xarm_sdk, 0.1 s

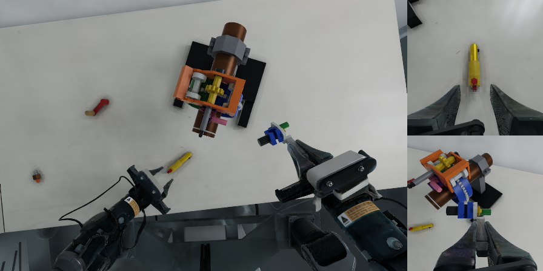R 270 -194 289, 68 28 -68, 38 -93 -1, 12. L 191 118 53, 38 -49 -79, -79 -61 0, 45. Camera 296 -17 696, 2 1 -100, -5 -100 -1
right.set_servo_cartesian([270.3, -193.6, 289.3, -179.5, -47.3, 21.8])
right.set_gripper_position(100)
left.set_servo_cartesian([190.6, 117.6, 53.1, -179.7, -38.2, -52.6])
left.set_gripper_position(387)

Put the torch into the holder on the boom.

right.set_servo_cartesian([271.6, -193.3, 292.2, -179.9, -48.1, 22.1])
right.set_gripper_position(0)
left.set_servo_cartesian([191.9, 117.0, 53.5, -179.5, -38.3, -52.7])
left.set_gripper_position(389)
